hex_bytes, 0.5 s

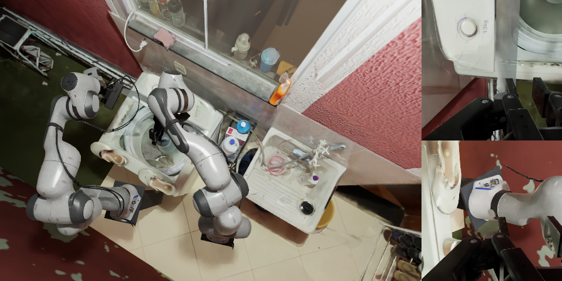R -252 1111 213, -30 68 -67, -37 -73 -58, 40. L -475 1169 473, 15 96 25, -48 30 -83, 22. Camera 1899, 0 98 19, 100 0 0

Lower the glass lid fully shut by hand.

8008008008008008008C27FDB5585DA457FD7FFFFF
